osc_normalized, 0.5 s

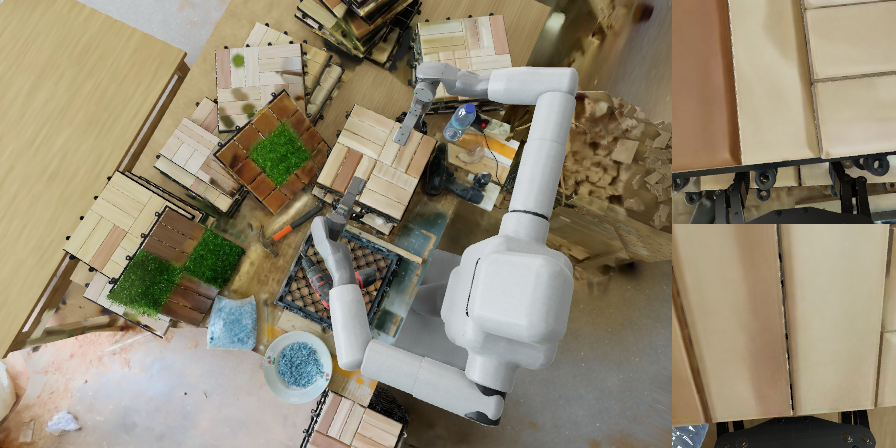R 293 -488 71, 2 15 -99, 98 -18 -1, 72. L 408 -184 71, -9 -49 -87, -99 17 0, 72. Camera 364 106 1470, 5 -16 -99, -96 -29 0

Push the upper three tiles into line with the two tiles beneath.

[-0.006, 0.081, 0.002, -0.002, 0.000, -0.063, -1.00, 0.041, 0.058, -0.001, 0.009, -0.009, -0.060, -1.00]
